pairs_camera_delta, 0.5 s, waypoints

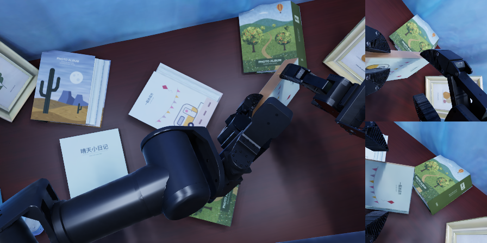R 244 -76 820, -31 -27 91, 76 50 41, 95. L 169 -32 818, 42 -49 76, 78 63 -3, 25. Camera 950, 0 -18 -98

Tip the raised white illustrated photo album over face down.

R: position x=-17 y=+18 z=-5 rotation rx=-1.2 ry=-2.3 rz=+3.7 grip=-1 | L: position x=-4 y=+0 z=-4 rotation rx=+5.2 ry=-6.2 rz=-0.8 grip=-25
